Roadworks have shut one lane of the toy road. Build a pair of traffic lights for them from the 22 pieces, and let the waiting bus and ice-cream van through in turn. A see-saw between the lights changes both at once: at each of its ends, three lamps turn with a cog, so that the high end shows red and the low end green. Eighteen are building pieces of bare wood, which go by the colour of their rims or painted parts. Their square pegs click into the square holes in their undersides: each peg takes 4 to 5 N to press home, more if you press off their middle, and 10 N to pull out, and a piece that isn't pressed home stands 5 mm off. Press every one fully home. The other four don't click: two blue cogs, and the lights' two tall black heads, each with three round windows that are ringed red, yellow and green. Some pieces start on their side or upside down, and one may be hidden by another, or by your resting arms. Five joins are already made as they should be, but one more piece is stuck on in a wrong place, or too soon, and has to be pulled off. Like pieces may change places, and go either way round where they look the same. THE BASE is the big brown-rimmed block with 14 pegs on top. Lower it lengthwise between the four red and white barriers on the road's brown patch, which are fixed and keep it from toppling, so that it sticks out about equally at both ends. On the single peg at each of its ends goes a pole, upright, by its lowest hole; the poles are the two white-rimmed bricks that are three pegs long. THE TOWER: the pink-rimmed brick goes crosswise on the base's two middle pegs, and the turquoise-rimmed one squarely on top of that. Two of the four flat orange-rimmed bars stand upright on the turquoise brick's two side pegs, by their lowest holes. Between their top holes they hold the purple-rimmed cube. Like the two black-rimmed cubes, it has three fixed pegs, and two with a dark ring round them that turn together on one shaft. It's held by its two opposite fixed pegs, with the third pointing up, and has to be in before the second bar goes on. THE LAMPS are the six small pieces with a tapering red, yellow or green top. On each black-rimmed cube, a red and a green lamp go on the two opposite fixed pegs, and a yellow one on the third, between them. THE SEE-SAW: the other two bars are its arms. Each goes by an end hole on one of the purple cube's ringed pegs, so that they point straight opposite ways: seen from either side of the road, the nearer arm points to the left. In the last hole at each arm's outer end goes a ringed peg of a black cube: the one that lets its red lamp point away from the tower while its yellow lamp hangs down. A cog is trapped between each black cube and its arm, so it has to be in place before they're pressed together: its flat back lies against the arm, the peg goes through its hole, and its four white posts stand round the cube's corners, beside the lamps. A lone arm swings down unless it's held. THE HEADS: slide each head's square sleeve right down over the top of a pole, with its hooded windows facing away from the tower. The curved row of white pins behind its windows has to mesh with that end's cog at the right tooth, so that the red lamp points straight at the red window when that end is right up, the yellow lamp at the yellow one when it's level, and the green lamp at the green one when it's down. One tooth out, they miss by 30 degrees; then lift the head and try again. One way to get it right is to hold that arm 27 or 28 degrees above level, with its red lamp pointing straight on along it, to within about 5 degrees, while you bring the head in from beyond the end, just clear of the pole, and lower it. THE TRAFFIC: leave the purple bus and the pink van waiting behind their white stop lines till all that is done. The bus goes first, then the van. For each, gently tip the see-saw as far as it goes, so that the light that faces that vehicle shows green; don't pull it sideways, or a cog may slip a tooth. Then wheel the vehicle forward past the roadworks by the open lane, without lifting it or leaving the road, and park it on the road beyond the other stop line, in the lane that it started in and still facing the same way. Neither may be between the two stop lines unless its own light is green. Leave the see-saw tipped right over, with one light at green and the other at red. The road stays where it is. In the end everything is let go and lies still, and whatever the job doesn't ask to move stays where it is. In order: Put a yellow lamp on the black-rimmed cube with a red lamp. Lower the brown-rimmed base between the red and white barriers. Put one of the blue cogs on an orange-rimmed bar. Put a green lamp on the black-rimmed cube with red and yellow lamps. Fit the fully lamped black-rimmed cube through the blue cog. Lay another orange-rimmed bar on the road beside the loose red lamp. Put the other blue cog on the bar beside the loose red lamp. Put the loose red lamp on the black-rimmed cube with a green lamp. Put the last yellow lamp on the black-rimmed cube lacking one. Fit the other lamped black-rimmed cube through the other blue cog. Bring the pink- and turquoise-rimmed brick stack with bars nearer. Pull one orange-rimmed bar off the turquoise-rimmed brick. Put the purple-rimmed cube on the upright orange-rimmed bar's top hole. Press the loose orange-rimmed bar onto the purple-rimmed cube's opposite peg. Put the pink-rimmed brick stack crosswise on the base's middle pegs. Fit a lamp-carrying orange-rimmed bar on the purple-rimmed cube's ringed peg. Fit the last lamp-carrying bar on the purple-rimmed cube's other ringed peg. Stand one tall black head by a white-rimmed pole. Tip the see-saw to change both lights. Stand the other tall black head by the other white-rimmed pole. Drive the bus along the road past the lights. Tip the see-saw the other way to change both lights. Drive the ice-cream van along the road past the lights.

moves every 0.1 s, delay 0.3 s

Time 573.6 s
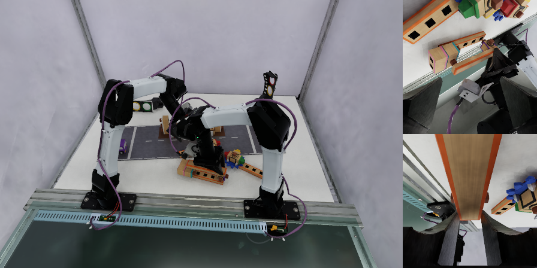C544 R519689393520598492532501595031 L488677431553577464583445504087

R496502504503501501490
R496502504503501501490
R496502505503501501490
R496502504
R497502503
R498501502
R498501502
R498501502
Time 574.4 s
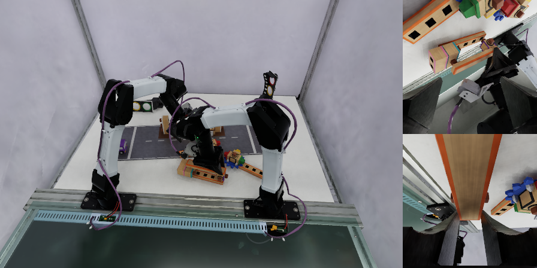C544 R519689393520598493533500595031 L488677431553577464583445505087

R498501502
R498501501
R498501501
R498500501
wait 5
R499500502
R498500502
R498500502
R498499502
R498499502
R498498502
